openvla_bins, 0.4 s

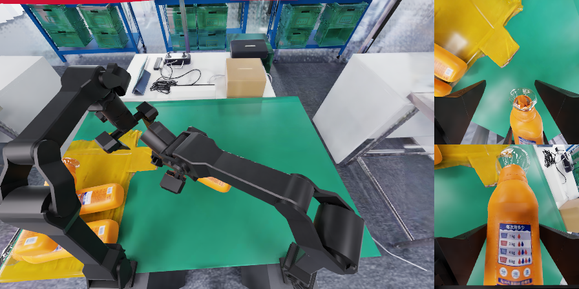R -105 47 553, -19 5 98, 43 -89 13, 79. L -263 -21 575, 4 48 87, 64 -68 35, 86. Camera 641, 0 -59 -80

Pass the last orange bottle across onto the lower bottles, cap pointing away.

128 128 128 128 128 128 113 171 133 115 128 127 99 253
